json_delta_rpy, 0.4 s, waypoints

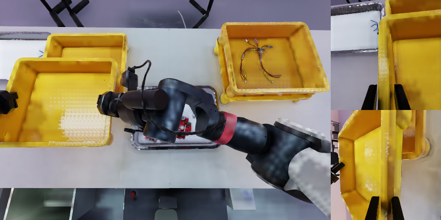R 276 188 155, 24 72 -66, -1 -67 -74, 14. L 309 515 155, 63 9 -77, 0 -99 -12, 22. Camera 130 17 611, 29 -1 -96, 1 -100 1

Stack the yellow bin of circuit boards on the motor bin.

{"right": {"position": {"x": 118.5, "y": -1.9, "z": 3.7}, "rotation": {"roll": 0.4, "pitch": -1.0, "yaw": 0.8}, "grip": 0.00}, "left": {"position": {"x": 118.3, "y": -1.7, "z": 1.5}, "rotation": {"roll": -0.9, "pitch": -1.1, "yaw": 1.7}, "grip": 0.00}}
